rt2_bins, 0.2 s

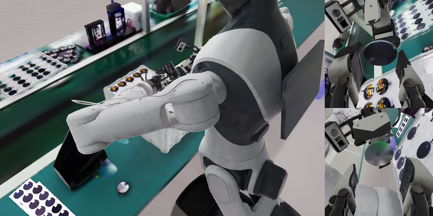R 312 -107 278, 7 100 0, 42 -3 -91, 59. L 313 -61 278, 1 -100 -7, -76 4 -65, 41. Camera -237 624 937, 47 -52 -71, -74 -67 0

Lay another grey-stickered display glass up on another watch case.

0 128 134 128 127 127 134 127 128 127 128 124 126 128 192
